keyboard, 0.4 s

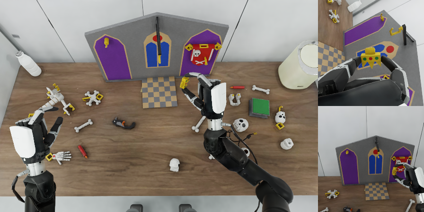R 88 616 360, -76 19 62, 14 -89 44, 40, tips -10 125 179, -7 185 173, -12 129 110, -34 125 105, -51 127 109. L -318 617 249, 58 32 75, -9 -89 45, 26, tips 52 133 169, 48 180 163, 41 131 105, 62 128 97, 78 128 96. Camera 849, 0 91 41, 100 0 0

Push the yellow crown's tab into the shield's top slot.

R> d6 r11 w15 i9 e5 l13 x40 L> z8
